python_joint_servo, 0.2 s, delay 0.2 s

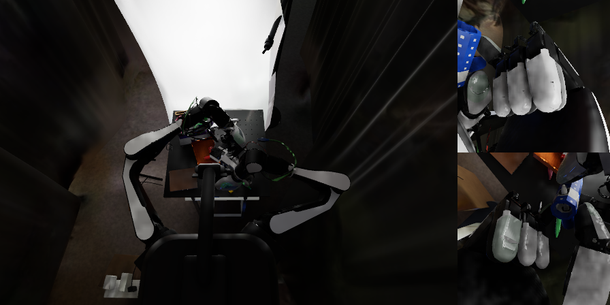R joints 23 -51 19 -158 82 9, 274 -62 225, 69 -18 -70, 52 -55 66, 24, tips 37 96 69, 38 47 74, 23 74 6, 39 72 -7, 54 70 -19. L joints -8 -99 87 -32 74 83, 304 -48 216, -85 27 -45, 1 -84 -54, 26, tips 34 -100 75, 36 -47 76, 19 -74 13, 34 -73 -1, 48 -73 -14. Camera -162 -47 1163, 46 -2 -89, -7 -100 -1
right.servo_j([0.406, -0.899, 0.337, -2.762, 1.439, 0.161])
right.gripper.move(0.024)
right.move_thumb(0.037, 0.096, 0.069)
right.move_index(0.038, 0.047, 0.074)
right.move_middle(0.023, 0.074, 0.006)
right.move_ring(0.039, 0.072, -0.007)
right.move_little(0.054, 0.070, -0.019)
left.servo_j([-0.136, -1.729, 1.513, -0.564, 1.296, 1.451])
left.gripper.move(0.026)
left.move_thumb(0.034, -0.100, 0.075)
left.move_index(0.036, -0.047, 0.076)
left.move_middle(0.019, -0.074, 0.013)
left.move_ring(0.034, -0.073, -0.001)
left.move_little(0.048, -0.073, -0.014)

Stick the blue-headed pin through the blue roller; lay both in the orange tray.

right.servo_j([0.396, -0.447, 0.295, -2.716, 1.578, -0.111])
right.gripper.move(0.040)
right.move_thumb(0.036, 0.099, 0.070)
right.move_index(0.038, 0.044, 0.075)
left.servo_j([-0.134, -1.515, 1.270, -0.494, 1.075, 1.530])
left.gripper.move(0.000)
left.move_thumb(0.034, -0.101, 0.075)
left.move_index(0.036, -0.046, 0.077)
